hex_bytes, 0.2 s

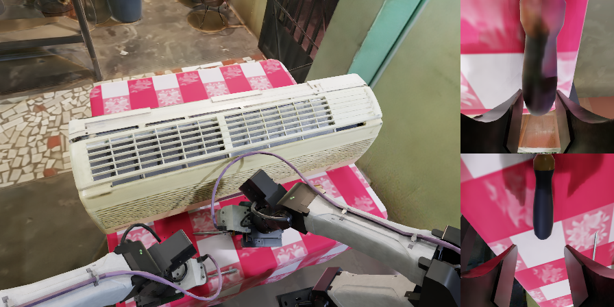R 168 704 262, -18 97 16, -7 -17 98, 56. L -112 748 110, 11 99 3, 29 0 -96, 37. Camera 777, 9 81 58, 99 -11 0

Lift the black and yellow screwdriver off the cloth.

7FF8028078068058005BA800800800800800800FFF
